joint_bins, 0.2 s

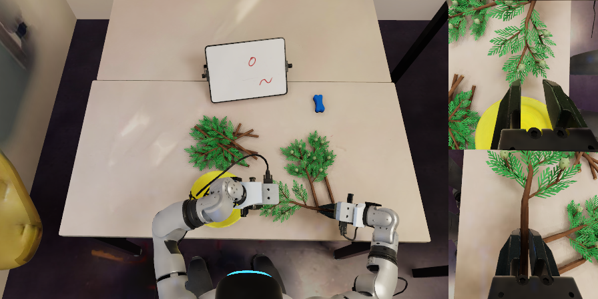R joints -27 -60 13 40 28 -29 85, 281 -227 69, 25 79 -56, 96 -13 25, 9. L joints -84 30 -44 -9 -26 78 -58, 283 -37 155, 14 -51 -85, -99 -3 -15, 24. Camera 59 41 1008, 40 3 -92, 3 -100 -1

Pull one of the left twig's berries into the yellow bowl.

129 128 128 127 128 128 128 13 128 128 128 128 128 128 128 70
